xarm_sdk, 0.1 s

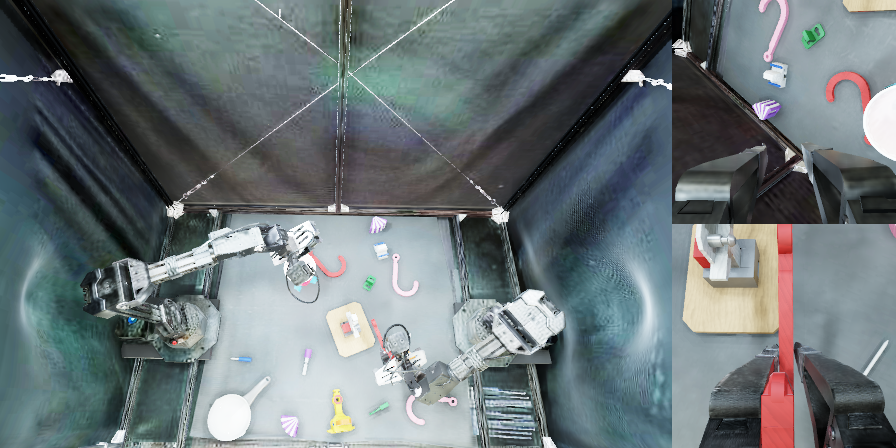R -65 -142 73, 57 31 -76, 41 -91 -7, 9. L 187 62 275, 24 -58 -78, -34 70 -63, 25. Camera -219 16 1240, 44 -1 -90, 1 -100 1
right.set_servo_cartesian([-64.6, -142.5, 73.0, -174.6, -40.4, 20.5])
right.set_gripper_position(128)
left.set_servo_cartesian([186.9, 62.0, 275.2, -141.0, -1.5, -155.4])
left.set_gripper_position(347)

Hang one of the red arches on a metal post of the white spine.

right.set_servo_cartesian([-62.7, -132.6, 72.7, -174.2, -40.9, 19.7])
right.set_gripper_position(0)
left.set_servo_cartesian([186.9, 62.0, 275.3, -140.9, -1.5, -155.4])
left.set_gripper_position(336)
